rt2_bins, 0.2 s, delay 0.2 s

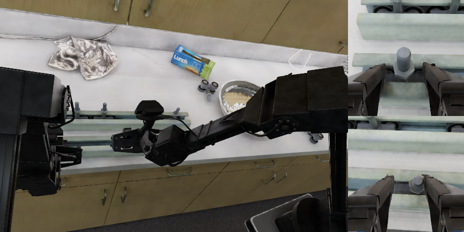R 411 -29 92, 74 -4 -67, -8 -100 -3, 32. L 452 182 49, 84 -12 -53, -15 -99 -1, 40. Camera 29 193 710, 51 -46 -73, -37 -88 30

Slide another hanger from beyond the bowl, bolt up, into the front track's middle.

0 122 98 127 127 122 125 123 124 129 142 128 130 128 99
